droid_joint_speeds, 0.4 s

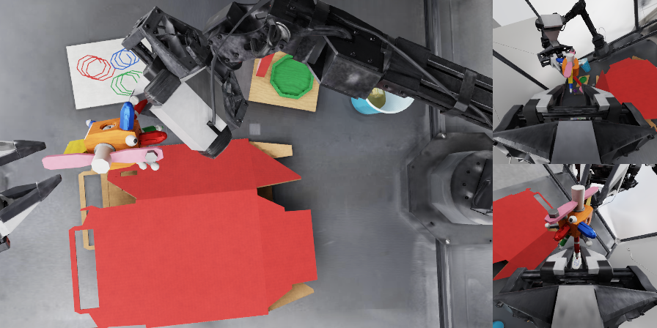R joints -22 12 -14 34 57 -88, 107 77 296, -25 69 -68, 60 66 45, 12. L joints -26 -53 57 79 46 -50, 32 183 319, 35 -92 -18, -81 -19 -56, 39. Camera 1 -9 867, 6 -7 -100, -2 -100 7

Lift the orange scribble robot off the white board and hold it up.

[0.00, 0.00, 0.00, 0.00, 0.00, 0.00, 1.00, 0.34, 0.16, -0.07, 0.03, -0.35, 0.01, 0.33]
